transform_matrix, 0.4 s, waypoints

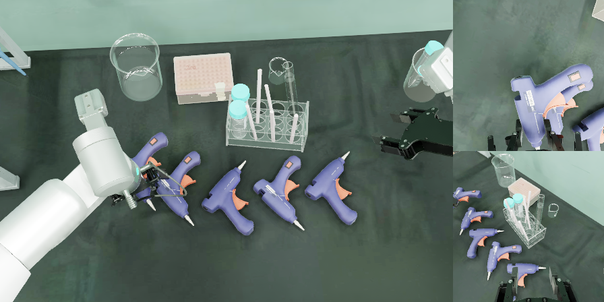R 501 -185 249, 52 56 -65, 74 -67 0, 44. L 482 219 76, 24 -7 -97, 42 -89 17, 32. Camera 68 78 1071, 44 -1 -90, -2 -100 0
right matrix: 0.434 0.738 0.516 0.501 0.479 -0.674 0.562 -0.185 0.763 0.004 -0.647 0.249; gripper: 0.044
left matrix: 0.876 0.416 0.243 0.482 0.443 -0.894 -0.068 0.219 0.189 0.167 -0.968 0.076; gripper: 0.032

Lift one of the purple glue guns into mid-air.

right matrix: 0.434 0.738 0.516 0.501 0.479 -0.674 0.562 -0.185 0.763 0.004 -0.647 0.250
left matrix: 0.936 0.010 0.351 0.466 0.129 -0.940 -0.317 0.159 0.326 0.342 -0.881 0.099; gripper: 0.000
